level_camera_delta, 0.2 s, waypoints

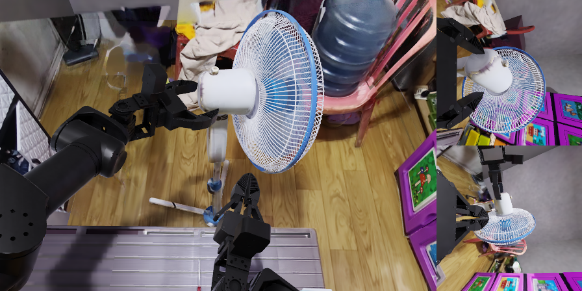R 73 628 332, 19 12 97, 95 23 -22, 0. L -5 634 565, 81 26 53, 55 0 -84, 94. Camera 902, 1 83 56, 100 -2 0

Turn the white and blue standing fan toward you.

R516499502501493499500 L500500500
